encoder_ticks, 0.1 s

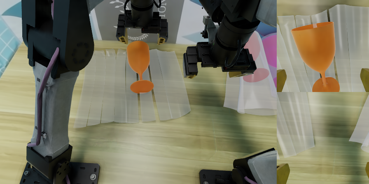R joints 21 79 69 -73 4 18, 238 -151 157, 15 -2 -99, 5 -100 3, 94. L joints -28 123 117 -80 -3 -28, 384 33 131, 8 1 -100, 0 -100 -1, 93. Camera -84 3 551, 55 6 -83, 6 -100 -3
2291,2947,2834,1218,2096,2253,94,1725,3453,3380,1142,2016,1731,93

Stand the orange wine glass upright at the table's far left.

2290,2934,2853,1251,2105,2259,94,1708,3520,3488,1073,2033,1709,94
